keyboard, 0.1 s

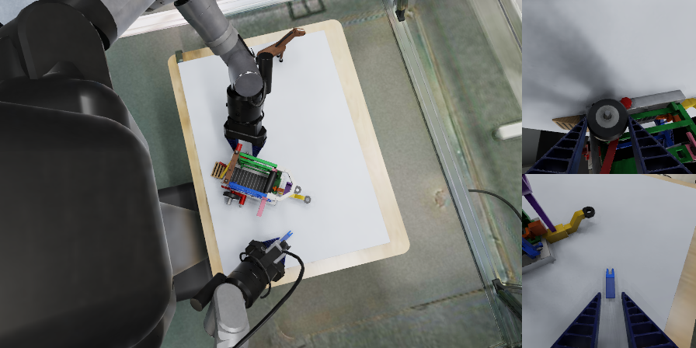R 59 971 -40, 53 67 52, 70 1 -71, 28. L -45 957 220, 0 87 -50, 94 -18 -30, 52. Camera 995, 0 99 17, 100 0 0

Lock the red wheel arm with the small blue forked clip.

R> d1 f2 L> x40
